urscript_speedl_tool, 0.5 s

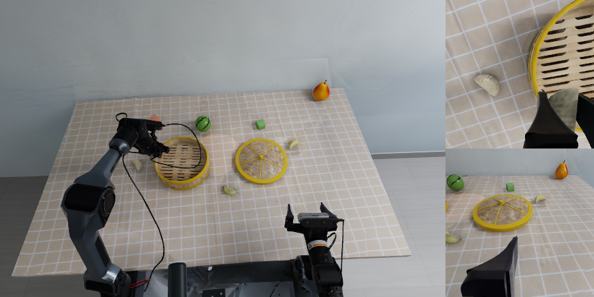R 255 792 276, 2 36 93, 100 -3 0, 100. L -271 817 503, 5 98 18, 98 -1 -22, 30. Camera 933, -1 84 54, 100 2 0

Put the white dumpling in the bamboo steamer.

speedl(in_tool([0.000, 0.000, 0.000, 0.00, 0.00, 0.00]), a=5) # right
rq_move(0) # right
speedl(in_tool([-0.029, 0.079, 0.034, -0.03, -0.11, 0.18]), a=5) # left
rq_move(255) # left
